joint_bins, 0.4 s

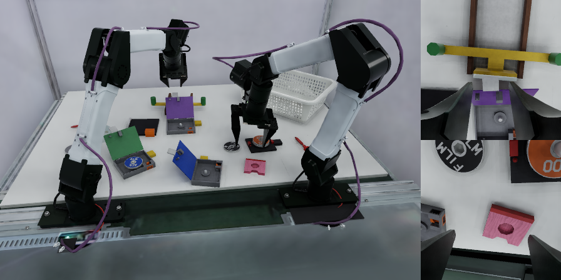R joints 35 80 52 -50 3 40, 191 -159 70, 18 8 -98, -8 -99 -10, 83. L joints -31 126 115 -37 -21 -23, 509 66 137, 71 0 -71, 0 -100 1, 45. Camera -575 52 607, 82 -9 -56, -11 -99 0

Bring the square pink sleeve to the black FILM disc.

127 132 118 131 129 144 235 128 128 128 128 128 128 127
